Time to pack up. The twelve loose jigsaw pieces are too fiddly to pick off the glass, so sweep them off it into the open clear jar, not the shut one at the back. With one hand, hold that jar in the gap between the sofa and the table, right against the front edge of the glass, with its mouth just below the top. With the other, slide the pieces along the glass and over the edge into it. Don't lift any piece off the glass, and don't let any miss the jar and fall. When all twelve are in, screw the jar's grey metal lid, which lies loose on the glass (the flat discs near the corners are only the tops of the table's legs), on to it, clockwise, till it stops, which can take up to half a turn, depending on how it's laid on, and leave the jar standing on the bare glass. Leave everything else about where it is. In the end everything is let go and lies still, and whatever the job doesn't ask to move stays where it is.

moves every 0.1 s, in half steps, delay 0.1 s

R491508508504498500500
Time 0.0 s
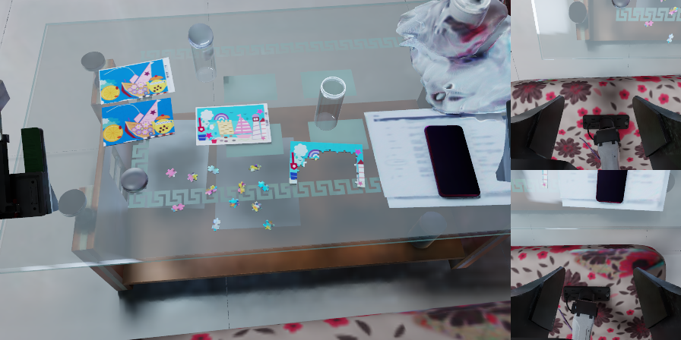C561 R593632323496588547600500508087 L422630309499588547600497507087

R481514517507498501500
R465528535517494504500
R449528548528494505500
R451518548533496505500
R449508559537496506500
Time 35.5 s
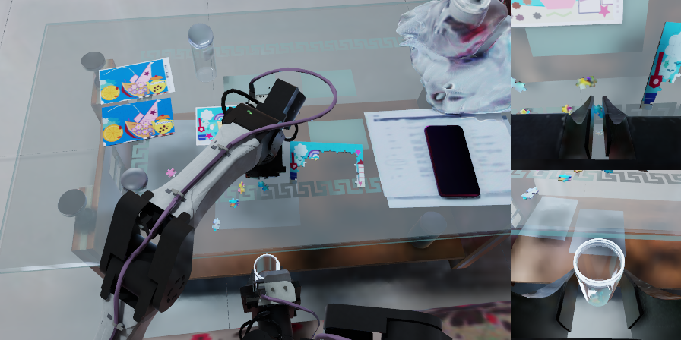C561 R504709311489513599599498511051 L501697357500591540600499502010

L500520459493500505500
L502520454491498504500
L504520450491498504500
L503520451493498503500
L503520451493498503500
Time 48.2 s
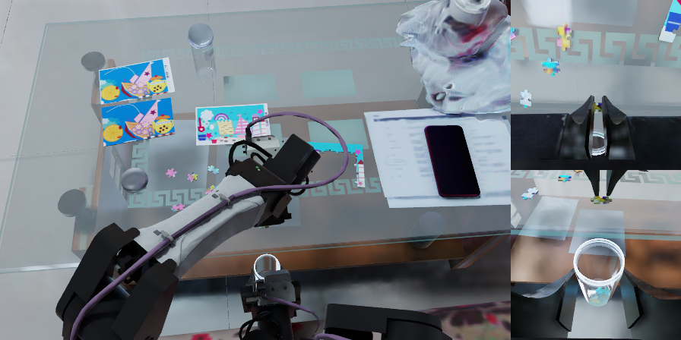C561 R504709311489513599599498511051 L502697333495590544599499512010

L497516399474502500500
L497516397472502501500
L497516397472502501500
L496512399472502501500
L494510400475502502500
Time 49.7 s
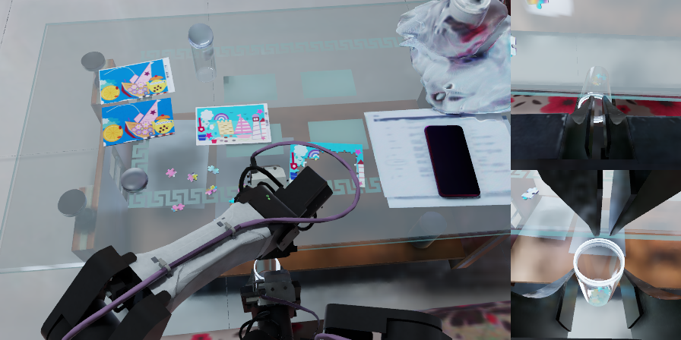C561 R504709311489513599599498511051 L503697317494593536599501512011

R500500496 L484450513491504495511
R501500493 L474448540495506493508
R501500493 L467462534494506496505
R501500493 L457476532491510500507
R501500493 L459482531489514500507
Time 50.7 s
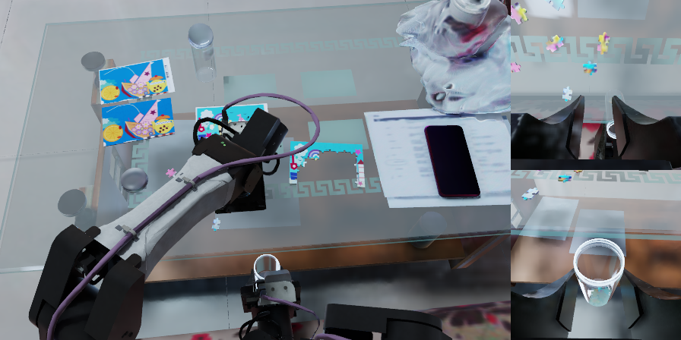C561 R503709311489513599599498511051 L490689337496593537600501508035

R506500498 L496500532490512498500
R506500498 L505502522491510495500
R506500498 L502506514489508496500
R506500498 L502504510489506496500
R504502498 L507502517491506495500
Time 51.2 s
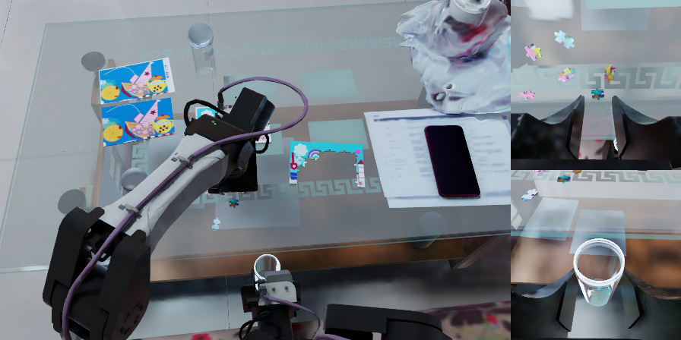C561 R504709311490513599599499511051 L488690346497593537600502505035

L506502508491504495500
L505508496489504496500
L505512487489504496500
L504516485489504496500
L506514484491504495500
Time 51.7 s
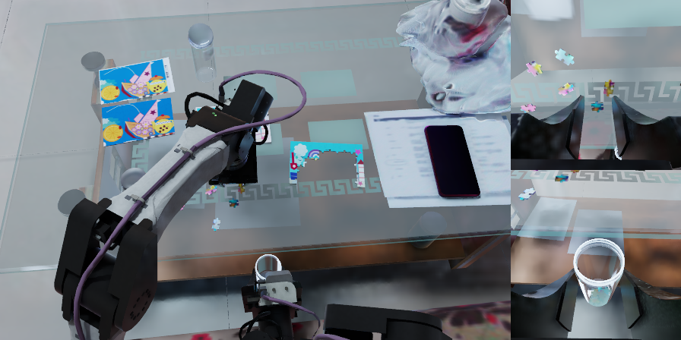C561 R504709311491513599599498510051 L488692350497593537600502504035

L505518482489504496500
L505522481491502495500
L505522481491502495500
L505520481491502495500
L508514483493502494500
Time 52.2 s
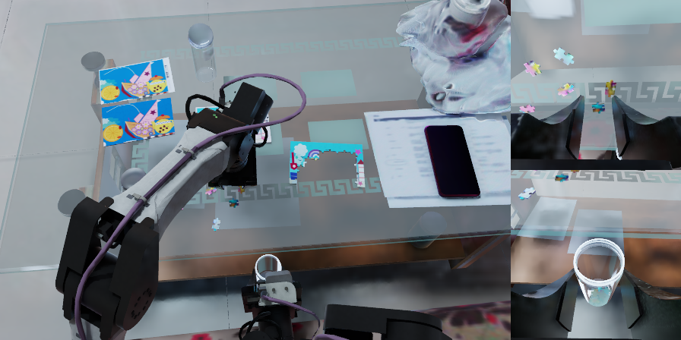C561 R504709311490513599599498510051 L487693349496593536600503504035

L509512485493502494500
L509512485493502494500
L509512485493502494500
L507512486493502494500
L505508491
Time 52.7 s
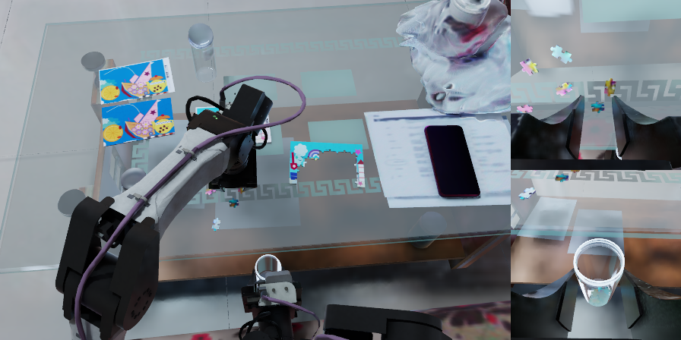C561 R504709311490513599599498510051 L488694348498594534600502503035

L505502496
hold
hold
hold
hold
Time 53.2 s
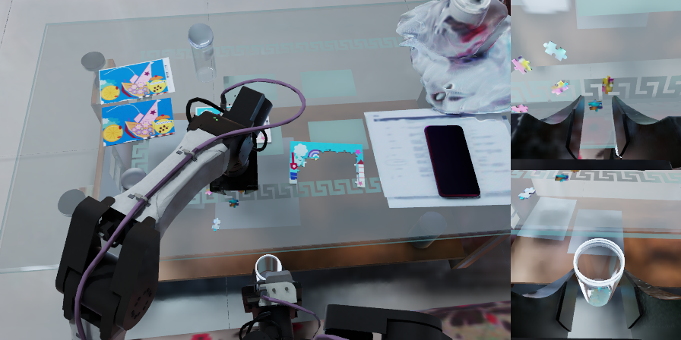C561 R504709311490513599599498510051 L488695347499595533600500502035

R500500496
R500498491
R497498484
R496498480
R482500484500500500490
R472500490500498500490
R455498498501498502490
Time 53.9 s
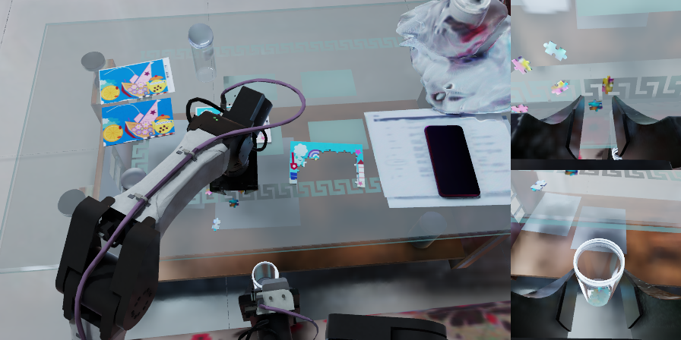C561 R502709307487514598599496514051 L488695347499595533600500502035

R446496502502496504490
R452502501
R461512502501494497490
R468520501499494494490
R470524502499494492490
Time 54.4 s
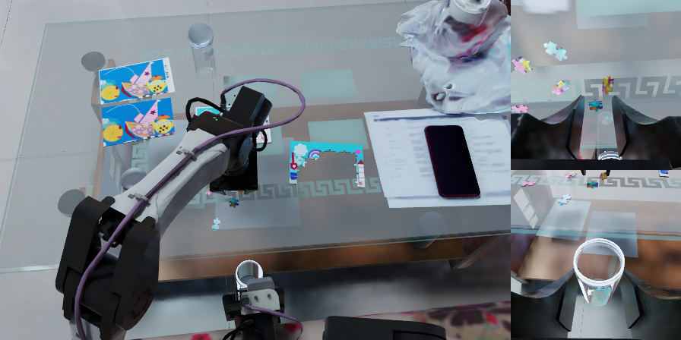C561 R495705307484512598599501516051 L488695347499595533600500502035

R470526502499494492490
R477528501499494492490
R483532505498494490490
R487532510498496490490
R489528514499498492490
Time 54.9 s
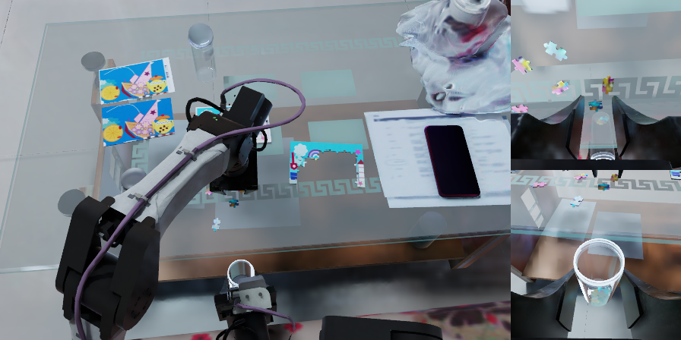C561 R491705307482513597598501518051 L488695347499595533600500502035

R489528516499498492490
R492528512499498492490
R494530511499500494490
R497528512499500494490
R497528512499500494490
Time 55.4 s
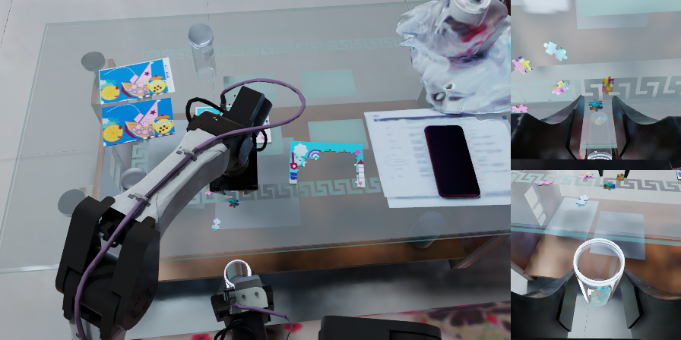C561 R490705307480513597598500520051 L488695347499595533600500502035

R497524512
R496524511
R497520508
R495510504
R494500502
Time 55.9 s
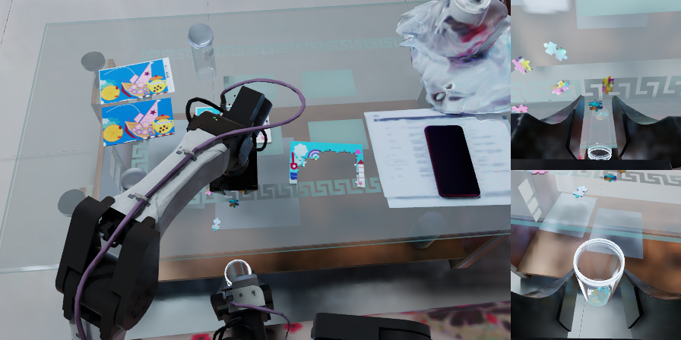C561 R490709309480514597598496520051 L488695347499595533600500502035

R496496502
R498496501
hold
hold
hold
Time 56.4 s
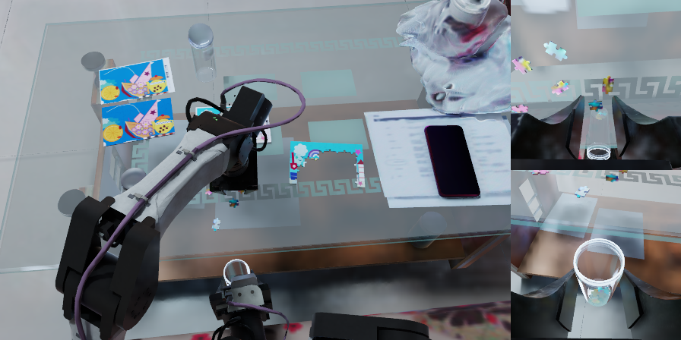C561 R489709309480514597598497520051 L488695347499595533600500502035

hold
hold
hold
R502502504 L496504500501500502475
R501502506 L494510501501500502475
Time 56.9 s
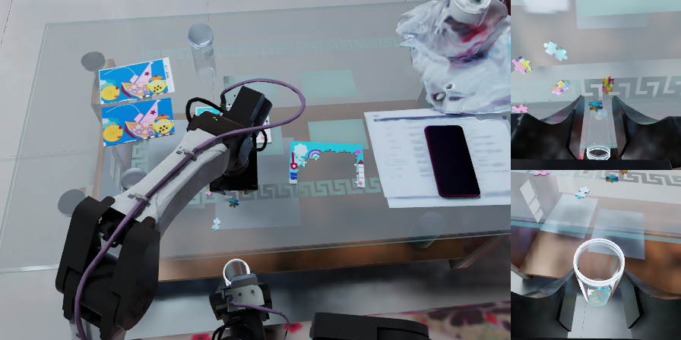C561 R489709309480514597598498520051 L488695347499595533600500502030

R501502508 L495514498500500500484
R500502509 L495520498
R498500505 L496524495
L496524491
L499522487
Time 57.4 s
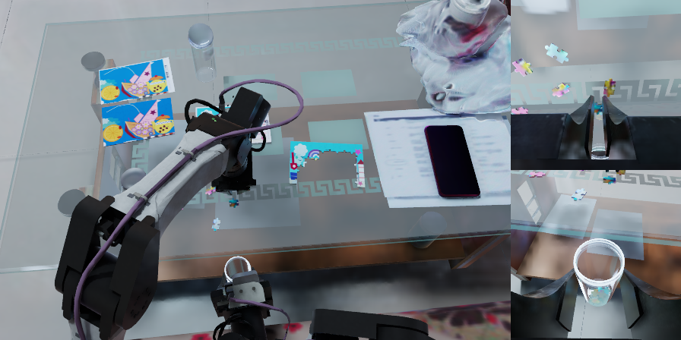C561 R490709310481514597598498520051 L488696348499594533600500503010

L499520483
L500516474
L501516467500500500500
L501516456
L498516446495498504500
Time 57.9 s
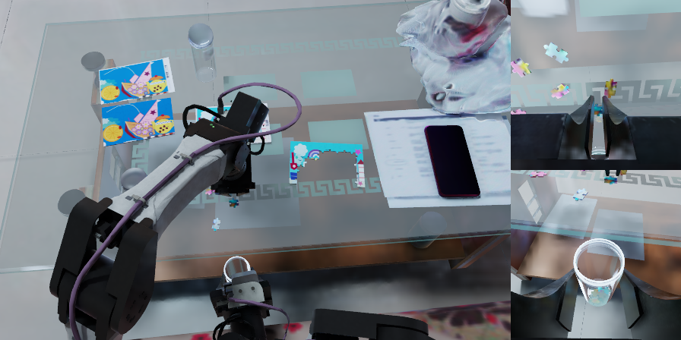C561 R489709310480514597598497520051 L487697347501593536600498503010

L499514437493496505500
L499516428490498507500
L499516422487498506500
L498516420487500506500
L496514421487500506500
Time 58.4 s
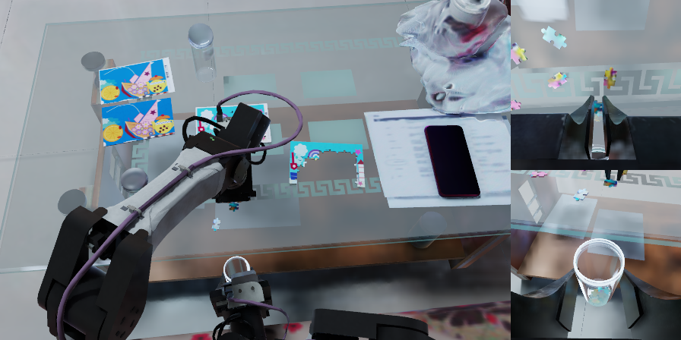C561 R489709310480514597598497520051 L488697343500592538600498505010

L495514419487500506500
L496514421486500504500
L495514419486500504500
L496514421486502504500
L497514418486502504500
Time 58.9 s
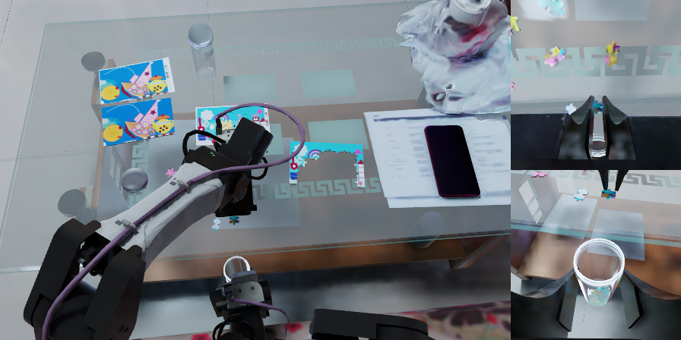C561 R489709310480514597598497520051 L488697336500593538600498505010

L497514418487502506500
L497514418486502504500
L497514418486502504500
L495514419486502504500
L495514417486502504500
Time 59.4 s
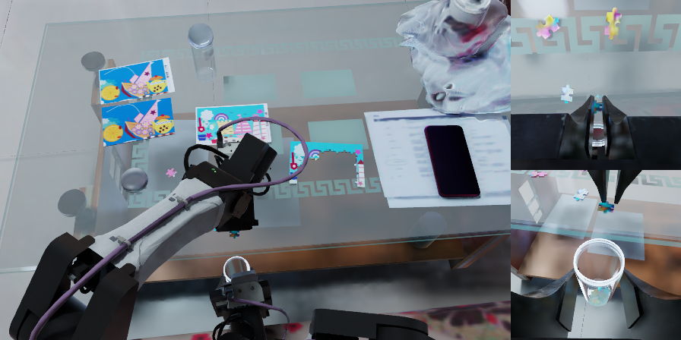C561 R489709310480514597598497520051 L489697329500593538600498505010

L495514417487502506500
L495512417487500506500
L493514418487500506500
L490510422487500506500
L488508422487500506500
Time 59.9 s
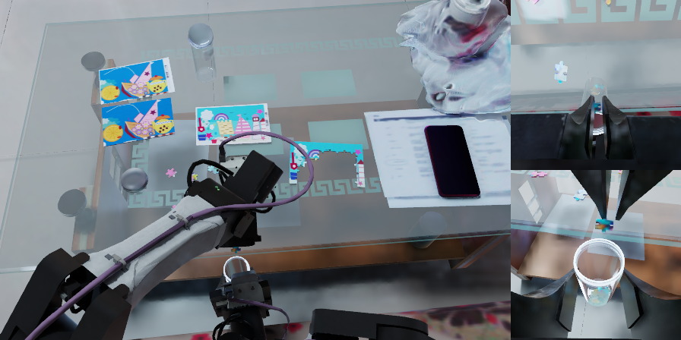C561 R489709310480514597598497520051 L490697322500593538600498505010

L488504427487500506500
L486502428487500506500
L485498435487500506500
L484496439489500505500
L485492450491500504500
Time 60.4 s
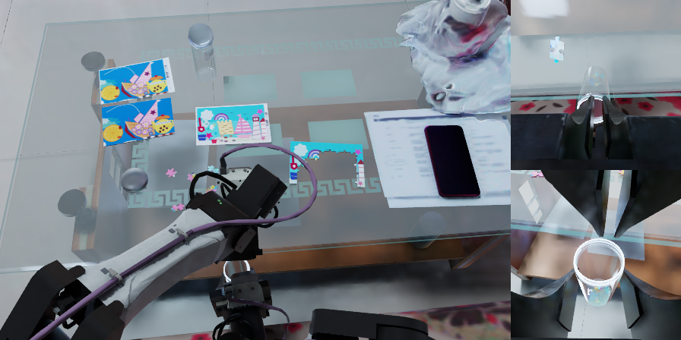C561 R489709310480514597598497520051 L490697316499594535600499505010

L490482463494500501500
L494472472
L494466476
L496458491497502499505
L499452507499502498505
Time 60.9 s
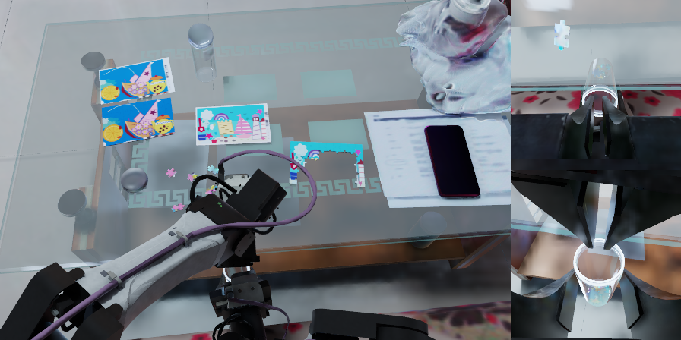C561 R489709310480514597598497520051 L488697313497595532600502505010

L505448537500504496510
L501454558501506497507
L496472550496508502505
L497492547493512503507
L497498547489516505506
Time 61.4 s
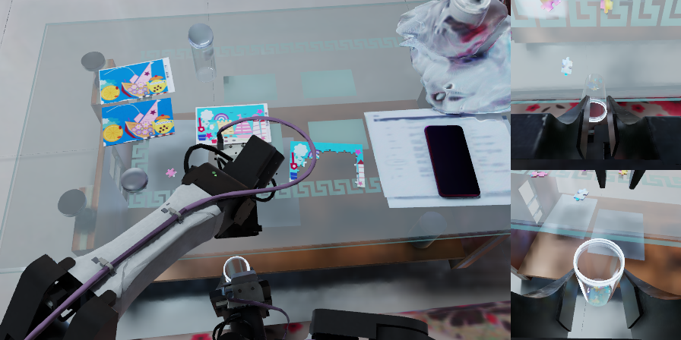C561 R489709310480514597598497520051 L490689325500593537600498506022

L500496550491516504500
L500492559493516503506
L501492558493516503506
L503492553493516503500
L502498554493516503500
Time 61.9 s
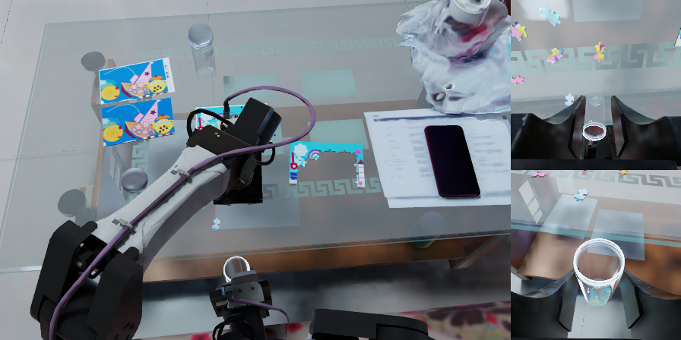C561 R489709310480514597598497520051 L491688340501593537600499501032

L500500555491514504500
L499504533490512502500
L499510529490510502500
L497512519488508503500
L503510516490508502500
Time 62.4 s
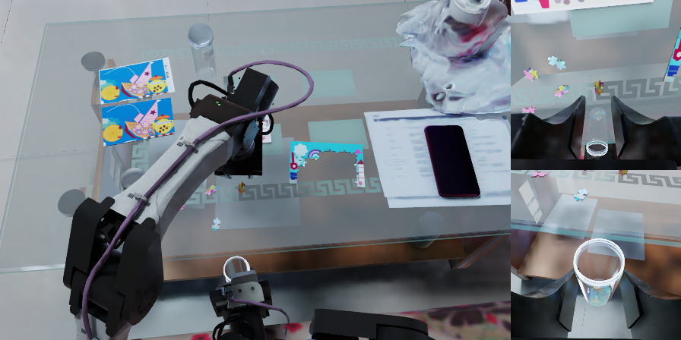C561 R489709310480514597598497520051 L491688353501593537600500498032

L500514515492506501500
L499516507490506502500
L500514511492506501500
L499512503492506501500
L499516492492506501500
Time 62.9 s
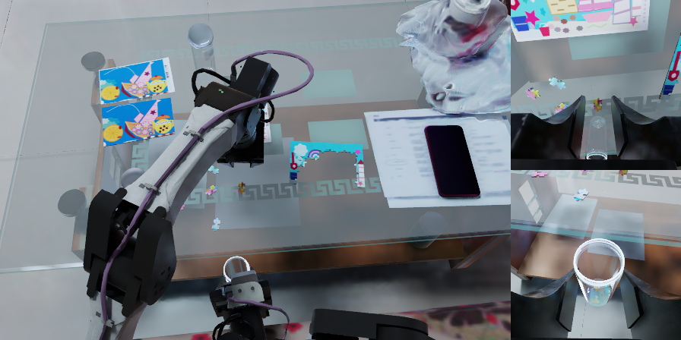C561 R489709310480514597598497520051 L492689360501593537600500497032

L500518485492506501500
L502524484491506500500
L501528482491504500500
L500532480492504501500
L500536480492504501500
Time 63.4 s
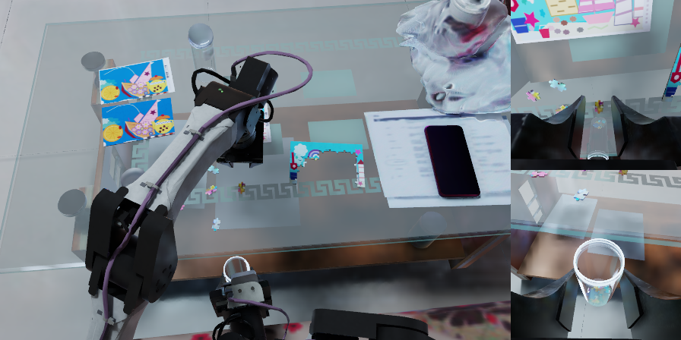C561 R489709310480514597598497520051 L491691360501593536600501496032

L503526488496504500500
L506514493
L509508496
L508508494
L508508494
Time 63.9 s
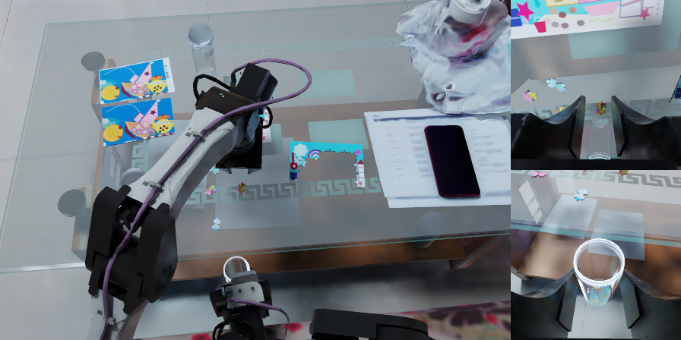C561 R489709310480514597598497520051 L490693358500594534600502496032

L508508492498504496500
L506506493
L505502496
L504492500
L505490502
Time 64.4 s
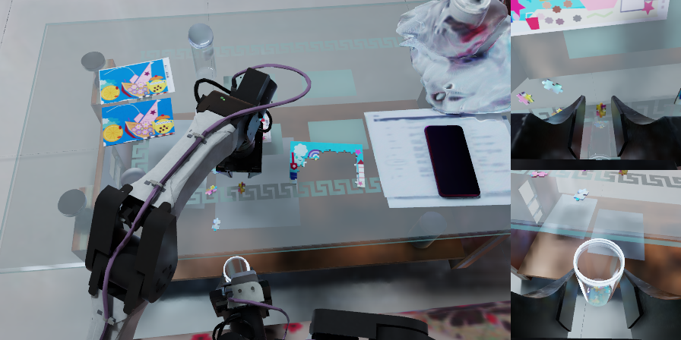C561 R489709310480514597598497520051 L491696357501595532600501495032

L503490501
L502490499
L502490499
L502492499
L502492499
L500492500
L500492500
L502494499500500500477
L504498498500500500477
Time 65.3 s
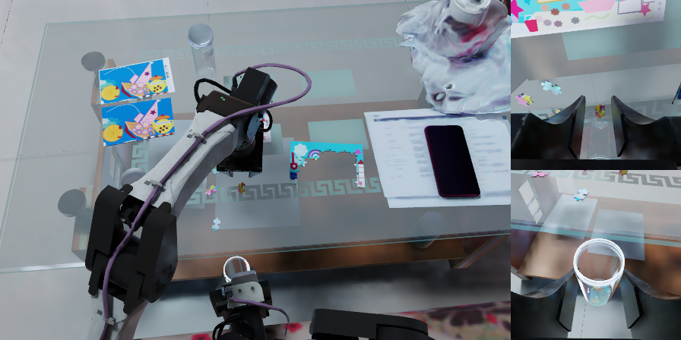C561 R489709310480514597598497520051 L491696358501595532600501495028

L502502499500500500486
L500506500
L500512500
L500516500
L502514499
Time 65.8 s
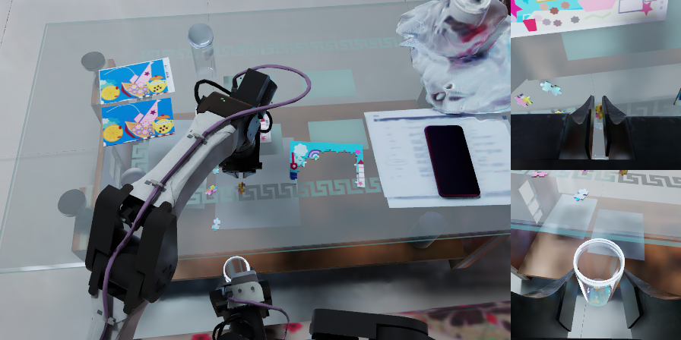C561 R489709310480514597598497520051 L491697357501595532600501495010

L502514499
L500516496
L500518491
L499518483
L500518476
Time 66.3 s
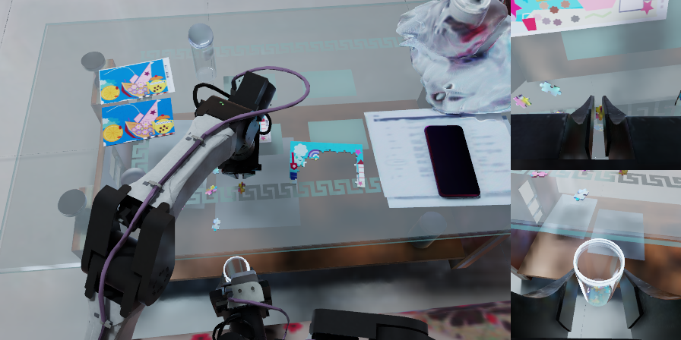C561 R489709310480514597598497520051 L491697357502594534600500495010

L499520468
L500520461493500503500
L501520456493500503500
L500520454493500503500
L499520452493500503500
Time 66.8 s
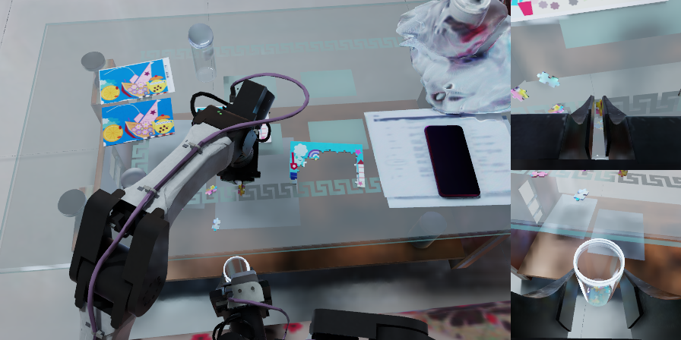C561 R489709310480514597598497520051 L490697353503593535600499494010

L499518452492498501500
L499518452492498501500
L498518451492496501500
L500518450492496501500
L500518450493496503500
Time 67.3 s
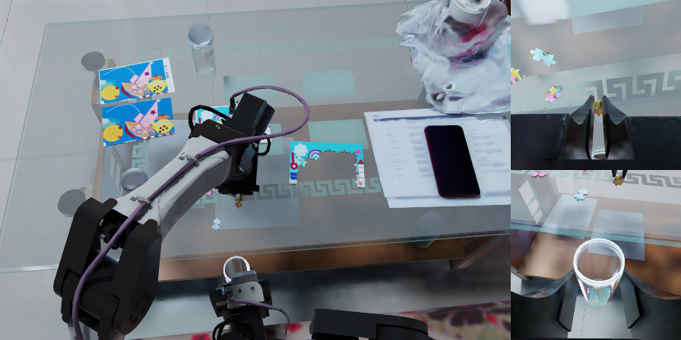C561 R489709310480514597598497520051 L490697346503594535600499492010

L501516452493496503500
L499516452492496501500
L497516453492496501500
L496516451492494501500
L496516451493494503500
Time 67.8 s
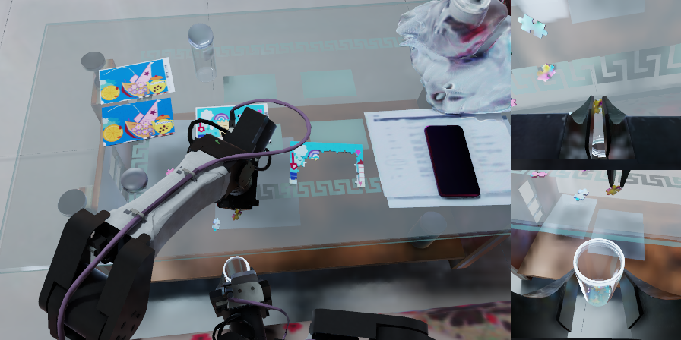C561 R489709310480514597598497520051 L490697339503594534600499492010

L499516452493496503500
L499514452493496503500
L497514453494494502500
L494514452494494502500
L495514454494494502500
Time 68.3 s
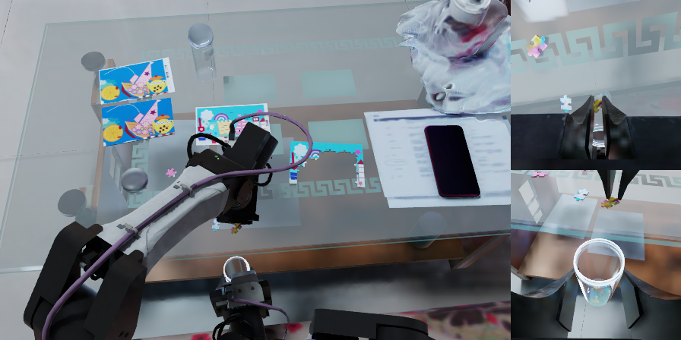C561 R489709310480514597598497520051 L490697332504594533600499491010

L494514457494494502500
L494514457494494502500
L493514455493494503500
L495514454493494505500
L495514454493494505500
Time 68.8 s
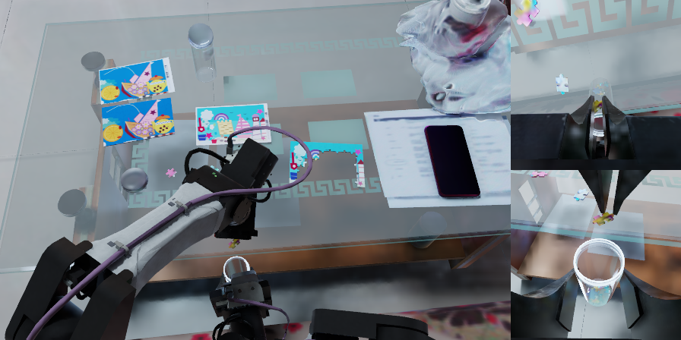C561 R489709310480514597598497520051 L489697324504595532600499491010

L493514453493494505500
L491514454495494504500
L489514455495494504500
L491510458495494504500
L491508465495494504500
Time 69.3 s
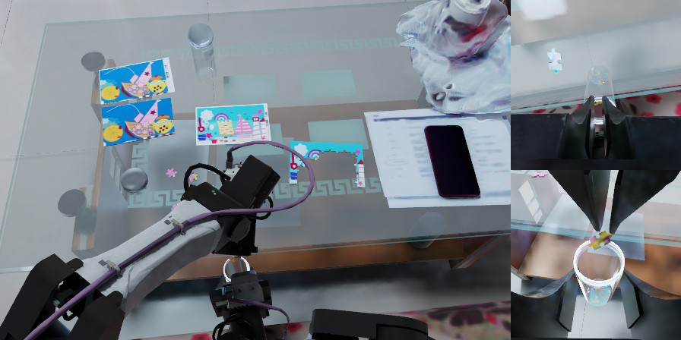C561 R489709310480514597598497520051 L489697317505595532600498491010

L491504469495494504500
L491498474498492505500
L492494477498492505500
L491494480498494505500
L487496484496494506500
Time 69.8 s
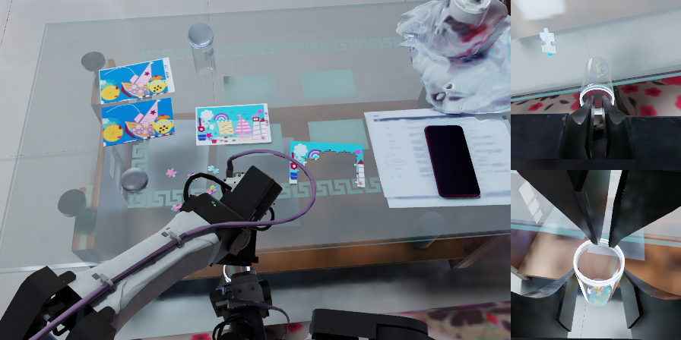C561 R489709310480514597598497520051 L490696313506595532600497491010

L485496487497494508500
L484492489495492509500
L485486491495492509500
L486478504495494509505
L492470521498494505505
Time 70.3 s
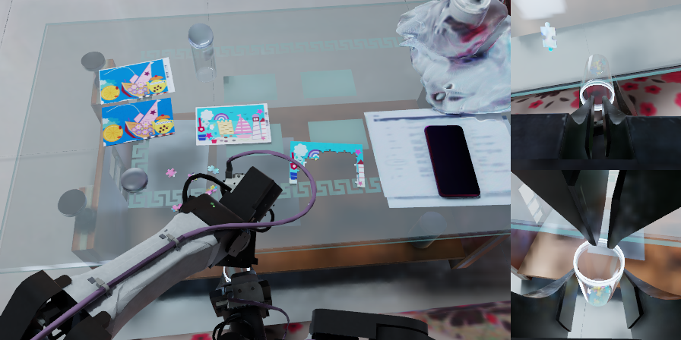C561 R489709310480514597598497520051 L490695312505595531600498491010

R500500496 L485468550500492504510
R501500493 L474478570501490506507
R501500493 L456496580497488508511
R501500493 L451516578494488511507
R502500495 L458526553490492511505
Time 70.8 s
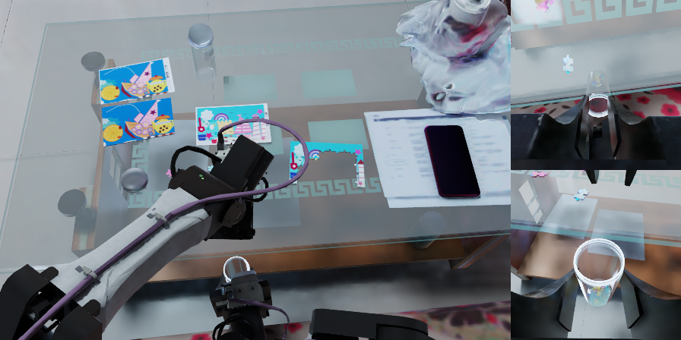C561 R489709310480514597598497520051 L488688324506593536600495496025

R502500495 L465524546490496511507
R503500497 L471520543491496508506
R503500497 L473518542492496508500
R503500497 L474522535492496508500
R504500498 L478522525490496507500
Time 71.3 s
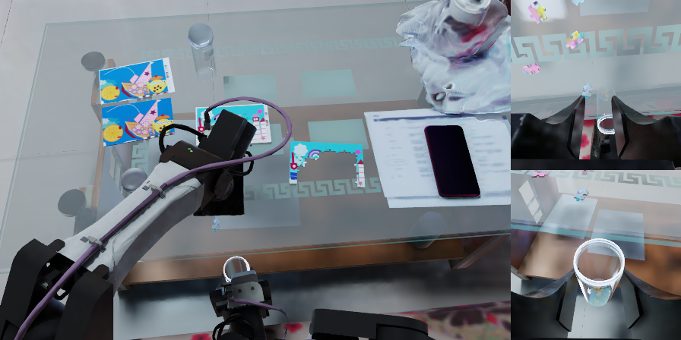C561 R489709310480514597598497520051 L483688334503593537600497500034

R504500498 L484528518490498507500
R504500498 L484532513490498507500
R504500498 L484538509490498507500
R504500498 L484538509491496504500
R504500498 L487540506491496504500
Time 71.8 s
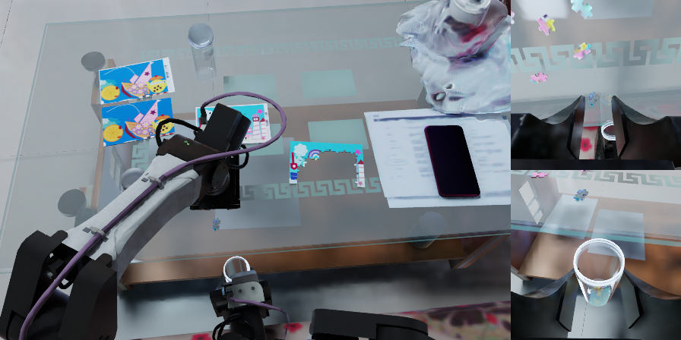C561 R489709310480514597598498520051 L481689337501593536600498501034

L491542504493498503500
L492544501493498503500
L494544501491498504500
L494540501491498504500
L492538501491498504500
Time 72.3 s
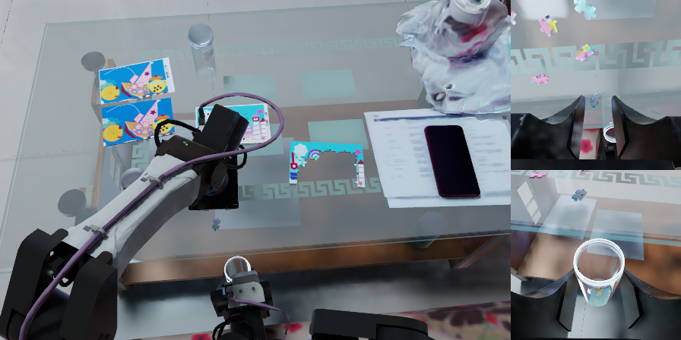C561 R490709310481514597598498519051 L480690337501593536600498502034

L492538501491498504500
L492536501492498506500
L494530502493498505500
L497516503
L498500505
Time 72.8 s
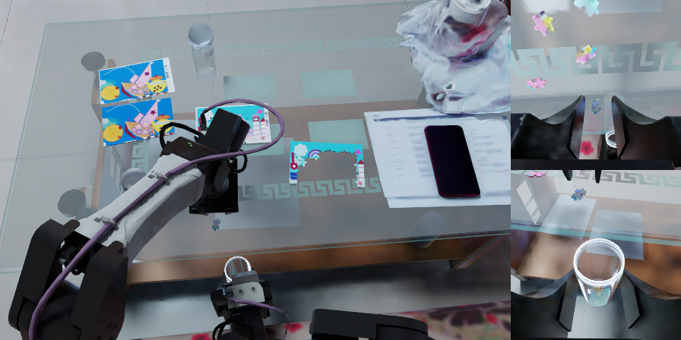C561 R490709310481514597598497519051 L480695336499595532600500502034

L500496504
L500496504
L500496504
L502496504
L502496504
L502496504
L501496502
L502496504
L501496502
R500498496 L501496502
R499498492 L501496502
R495498485 L501496502
R493496479 L501496502
R478494484501498502490 L501496502
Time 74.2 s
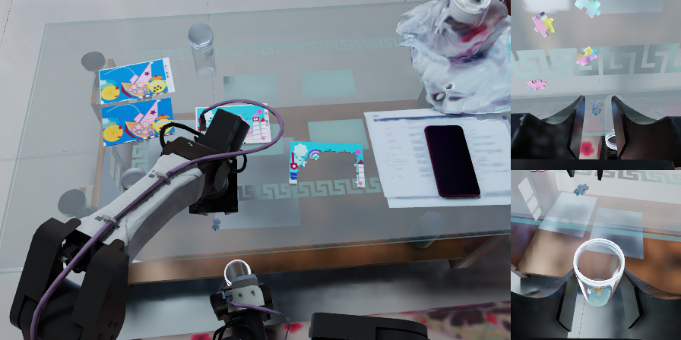C561 R489710308480514597598496521051 L479695337499595532600500502034

R468492492502498504490
R463490501502498506490
R461490506502498504490
R465498504501496502490
R467504505
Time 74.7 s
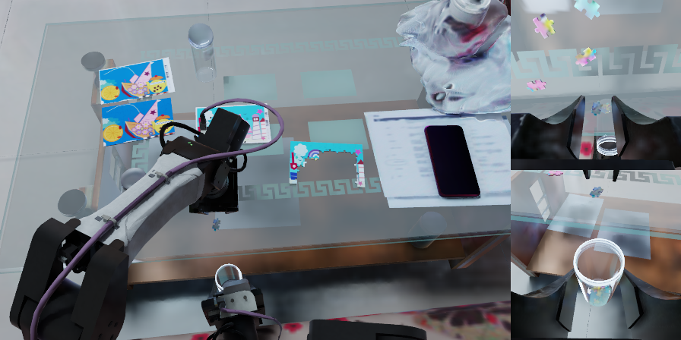C561 R485708306477513597597499523051 L480695337499595533600500502034

R471510504500494496490
R476514510499494494490
R482520514499494494490
R485520515499496494490
R487520515499496494490
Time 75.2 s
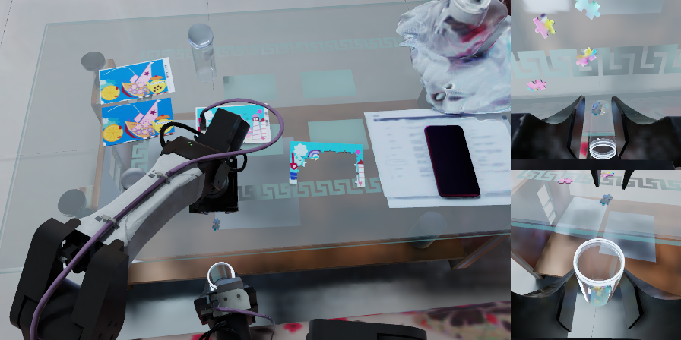C561 R482706306476513596597500524051 L479695337499594533600500502034

R487520516499496494490
R490522517499498494490
R489520516
R490520513
R491522510
